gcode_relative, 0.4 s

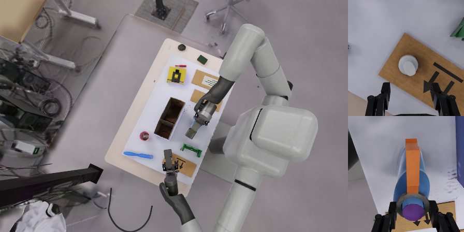R 246 -27 184, 0 2 -100, 99 -15 -1, 43. L 302 267 77, 18 -29 -94, -85 -52 0, 55. Camera 313 192 1240, 8 -17 -98, -91 -42 0

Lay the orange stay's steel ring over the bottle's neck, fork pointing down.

T1 G91 G1 X0.1 Y0.3 Z-4.5 A-0.7 B0.3 C0.2 S0.0
T2 G91 G1 X0.0 Y0.0 Z0.0 A0.0 B0.0 C0.0 S55.9
